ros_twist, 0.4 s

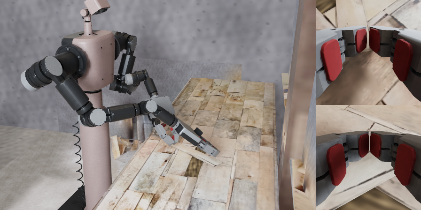R 672 -36 33, 64 42 -64, 54 -84 -1, 13. L 439 21 20, 54 -45 -71, -64 -77 0, 14. Camera 939 -1620 855, -32 88 -34, 94 34 0

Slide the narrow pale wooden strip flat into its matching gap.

right_twist: {linear: {x: -0.004, y: -0.027, z: -0.029}, angular: {x: 0.00, y: 0.00, z: 0.00}}
right_gripper: {position: 0.013}
left_twist: {linear: {x: 0.000, y: 0.000, z: 0.000}, angular: {x: 0.00, y: 0.00, z: 0.00}}
left_gripper: {position: 0.013}
